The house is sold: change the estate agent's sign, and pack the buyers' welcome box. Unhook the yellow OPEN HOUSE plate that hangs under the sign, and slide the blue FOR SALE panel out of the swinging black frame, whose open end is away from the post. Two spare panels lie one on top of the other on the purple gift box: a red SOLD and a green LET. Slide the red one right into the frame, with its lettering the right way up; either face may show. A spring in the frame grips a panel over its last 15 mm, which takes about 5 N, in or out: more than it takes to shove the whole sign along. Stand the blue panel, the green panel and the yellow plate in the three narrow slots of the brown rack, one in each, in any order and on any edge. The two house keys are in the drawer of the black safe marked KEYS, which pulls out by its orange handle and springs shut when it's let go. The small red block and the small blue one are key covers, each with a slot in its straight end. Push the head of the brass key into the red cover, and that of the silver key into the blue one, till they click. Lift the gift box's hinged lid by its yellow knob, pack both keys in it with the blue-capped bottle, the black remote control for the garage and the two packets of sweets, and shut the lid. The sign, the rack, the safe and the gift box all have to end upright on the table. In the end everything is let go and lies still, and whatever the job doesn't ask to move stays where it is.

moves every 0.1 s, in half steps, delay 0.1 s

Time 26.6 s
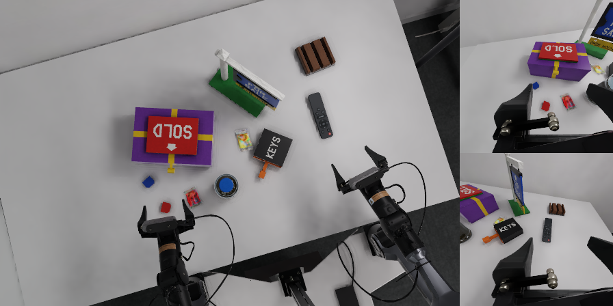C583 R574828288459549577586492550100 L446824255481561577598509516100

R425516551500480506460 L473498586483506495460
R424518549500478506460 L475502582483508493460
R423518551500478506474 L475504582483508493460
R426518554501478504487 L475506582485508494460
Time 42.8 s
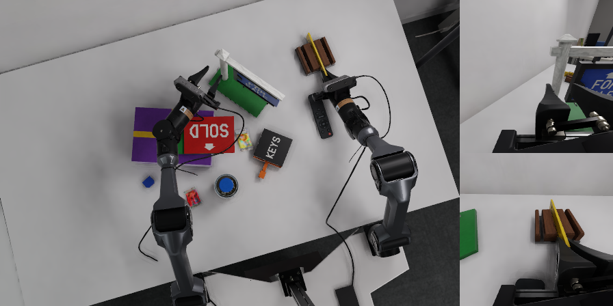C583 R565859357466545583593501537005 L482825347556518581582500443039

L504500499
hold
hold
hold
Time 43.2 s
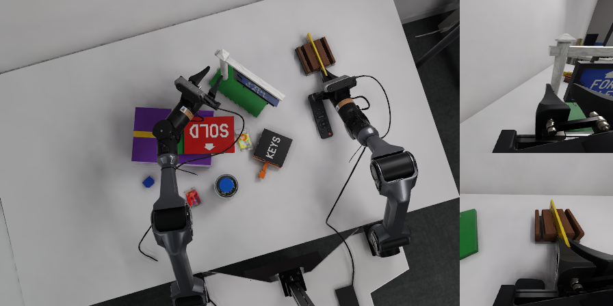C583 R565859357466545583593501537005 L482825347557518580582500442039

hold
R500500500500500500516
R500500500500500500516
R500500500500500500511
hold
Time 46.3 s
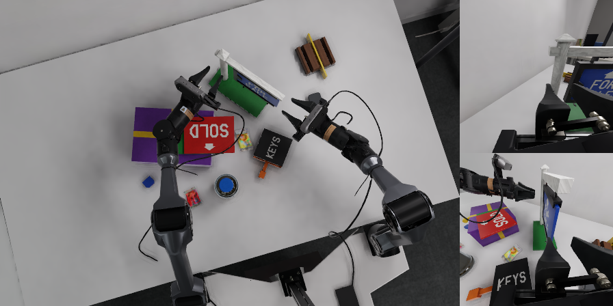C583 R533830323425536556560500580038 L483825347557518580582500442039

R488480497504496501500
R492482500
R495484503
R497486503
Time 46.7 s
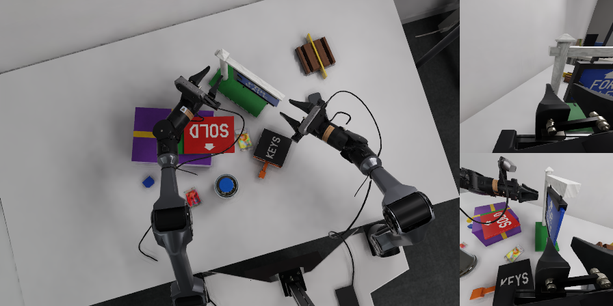C583 R532829322424536554558499582038 L483825347557518580582500442039

R497486503
R497486503
R497488503
R499494502
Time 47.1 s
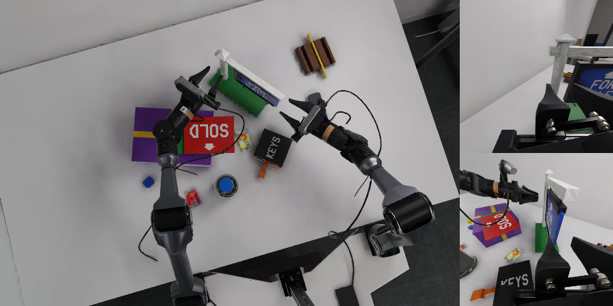C583 R531828322424534555558499582038 L483825347557518580582500442039

hold
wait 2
R480508513 L517506515
R459516526 L532510532502502501500
R450522536 L539514544
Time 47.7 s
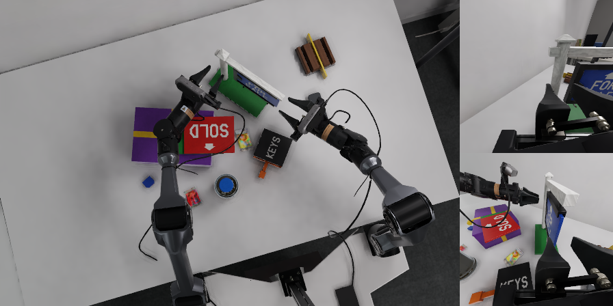C583 R529827324423533555558498582038 L485825349558516580581500441039

R452530536 L536516548
R470528525498502499487 L518516532499498504491
R487520515498502499487 L503512518499496504491
R498516508498502499493 L494508507499496504495
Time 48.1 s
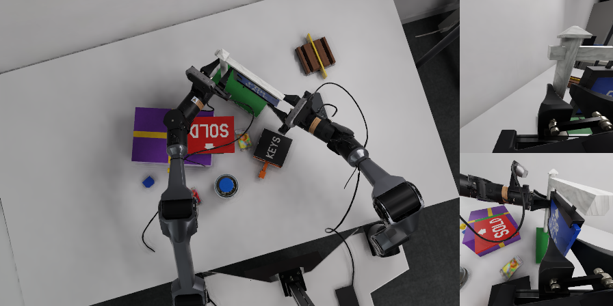C583 R522829327423534554557499582030 L490826354559515579580499440033

R501512504 L493506504
R501512502 L493506504
R501514502 L493506504
R501512502498500499473 L495506503499498504478
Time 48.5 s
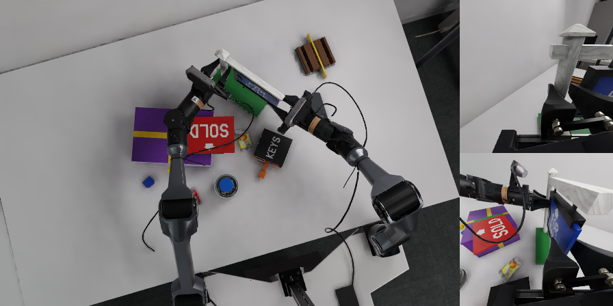C583 R522830328423534555558499582027 L490827355558516580581500441031

R501508502500500500473 L498504501499498504478
R500502500500500500488 L500504500499500502489
R500500500500500500495 L500502500499500502489
R500502500500500500495 L500502500499500502489
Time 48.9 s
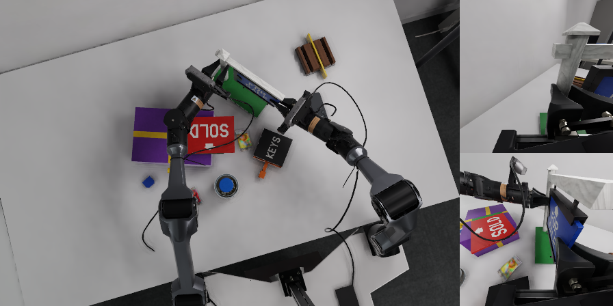C583 R522831328424534555558499582006 L490827355557516580581500442021

R500500500500500500495
R505500495 L485502500
R513502489 L472502503
R518502487 L466502503
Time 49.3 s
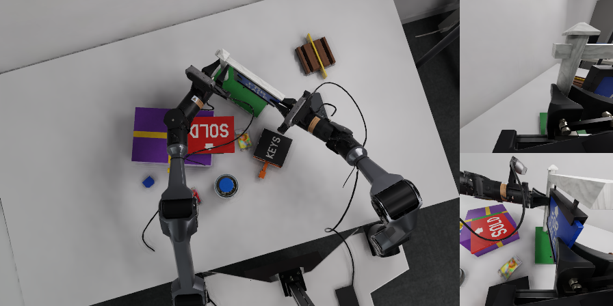C583 R522831328424534555558499582006 L490827355558516580581500442021

R524504482 L462502502
R531504480 L462504502
R538504477 L460504503
R557506466 L465502505
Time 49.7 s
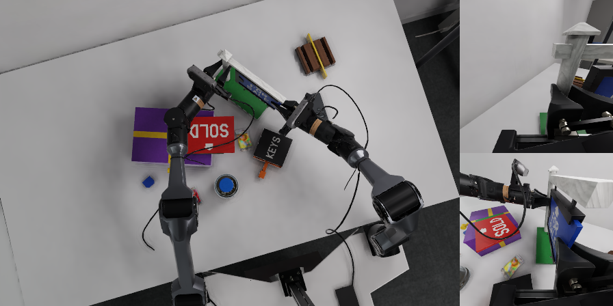C583 R524831326423533554558501581006 L492827354561517577578500438021

R575506455 L471502506500492500490
R572506458502500494494 L464502509500490500490
R572506452502498494494 L459502511500488500490
R575508449502498494494 L462502510500486500490
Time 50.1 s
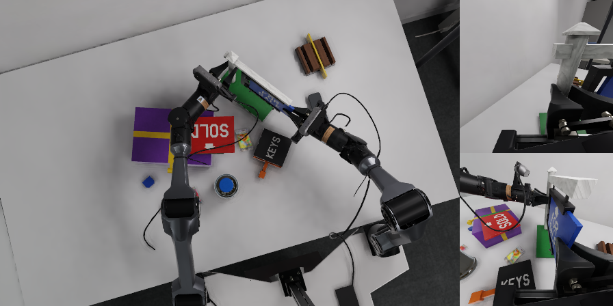C583 R533831321423533555559501581006 L496827353563517576577500436021

R566508452502498494494 L464502510500486500490
R564508452 L462502510500486500490
R561506453 L464502510500488500490
R559506454 L464502510500488500490
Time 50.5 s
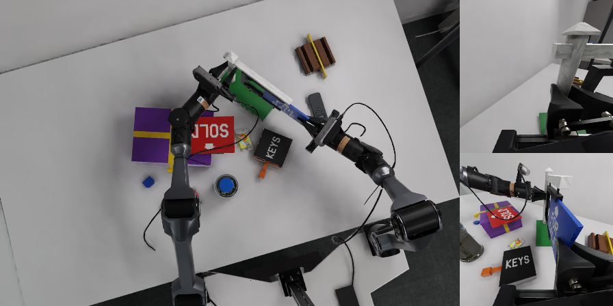C583 R545831313423533555558500581006 L495827353562516577578500437021

R538506467 L464502510500490500490
R531504471 L466502509500490500490
R529504471 L469502508500490500490
R531504471 L473502507500492500490
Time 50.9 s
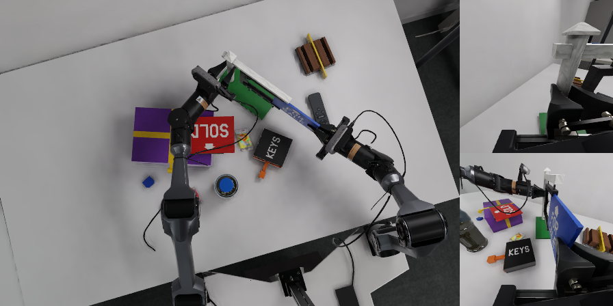C583 R551831309424533556559499581006 L493827354560516578579500439021

R526504474 L484502504
R519502476 L494502500
R517502478
R516494482 L509502498
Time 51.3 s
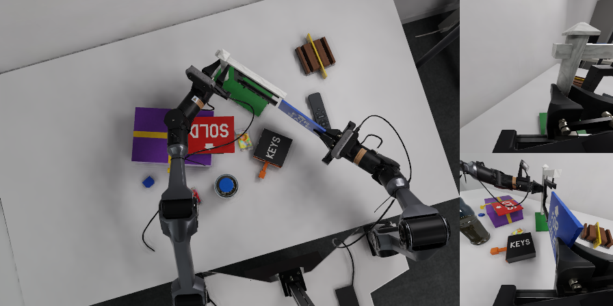C583 R555833306424535555558499581006 L489827355557516580582500442021

R515490483 L511502497
R513488483 L511500497
R506490487 L511500497
R503490490 L511500497
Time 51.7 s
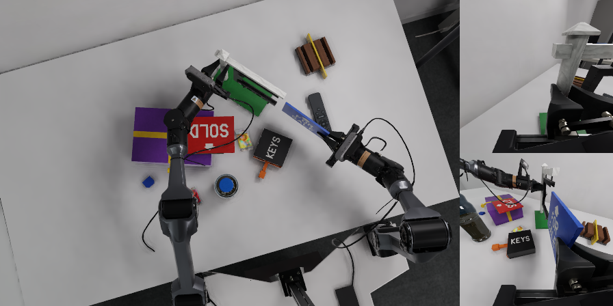C583 R557833305424535555558499581006 L489827355557516580582500442021

R500490492 L509502496
R500490494 L509502498
R498490493 L507502498
R498490493 L506502500
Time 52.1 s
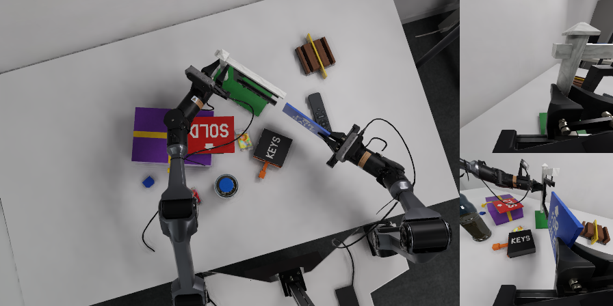C583 R557833304424535555558499581006 L489827355557516580582500442021

R500492494 L502502499
R499494496
hold
hold
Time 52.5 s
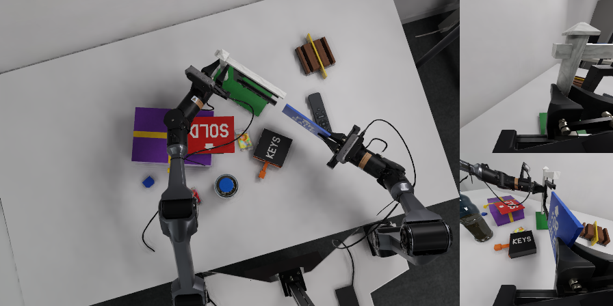C583 R557832303423534555558499582006 L489827355557516580582500442021

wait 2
R508502529498508499495
R514502560499516498495
R520502583499522498495
R525504594499528498495
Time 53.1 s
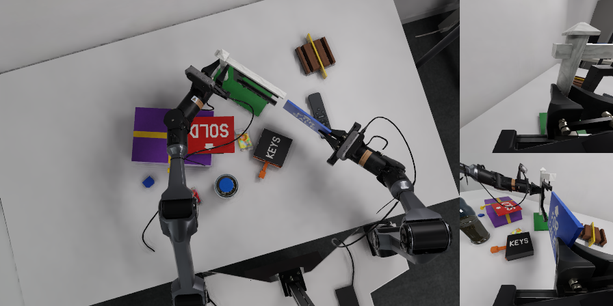C583 R558831310426534559562498579006 L489827355557516580582500442021

R525508596496528499495
R524508592496528499495
R524508592496528499495
R524508592498528499495
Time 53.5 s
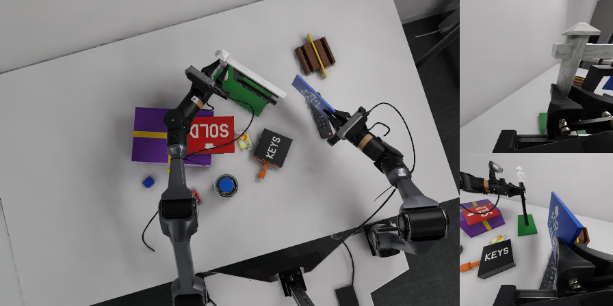C583 R562831324436535569573499568006 L489827355557516580582500442021

R526508593499526498495
R526508591499526498495
R526508591499526498495
R527508589498526499495
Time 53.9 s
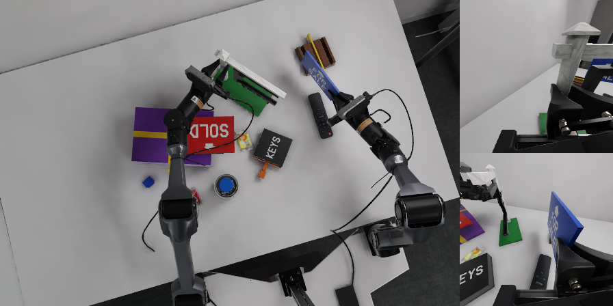C583 R566832339446535577582499557006 L489827355557516580582500442021

R527508587496526499495
R525506580496524499495
R522506571498520499495
R517508557498516499495
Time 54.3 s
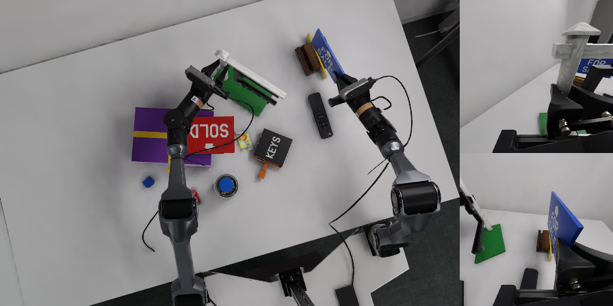C583 R571832352457535583589500546006 L489827355557516580582500442021

R511508541498512499495
R506516529499508498495
R504522522499506498495
R503524520
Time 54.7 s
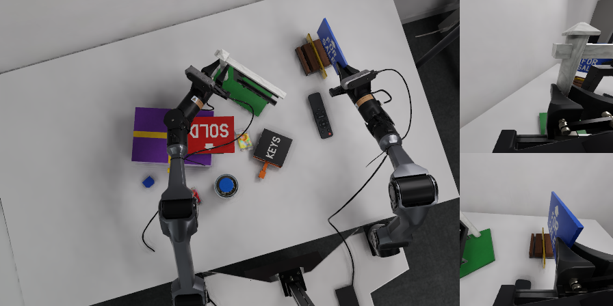C583 R572834357462536585591500541006 L489827355557516580582500442021

R501522519498504499495
R501518519
R499514516500504500495
R499514516
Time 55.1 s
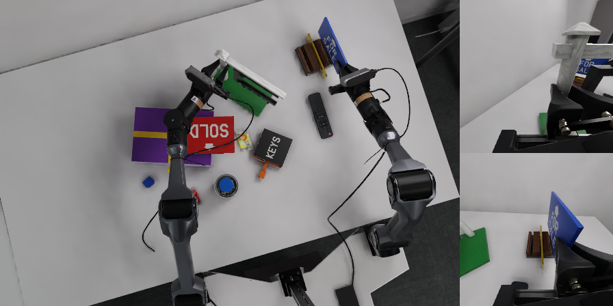C583 R573837358463537585592501539006 L489827355557516580582500442021

R498512514
R497508512
R495502509
R495498509
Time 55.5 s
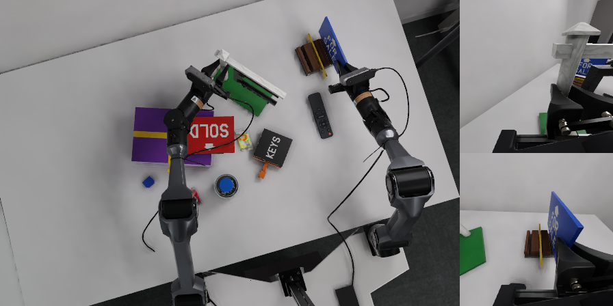C583 R574839359464538585592501538006 L489827355557516580582500442021

R496498507
R496498507
R496498507
R496500505
R497500503
